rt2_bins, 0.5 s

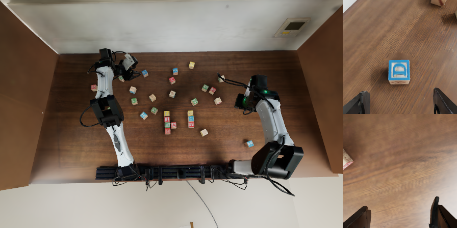R 331 -318 130, 22 -8 -97, -30 -95 1, 55. L 571 253 86, 39 -64 -66, -85 -53 1, 55. Camera 38 53 933, 30 0 -95, -1 -100 0

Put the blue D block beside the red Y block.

0 128 128 128 128 128 128 113 139 108 110 127 129 126 101
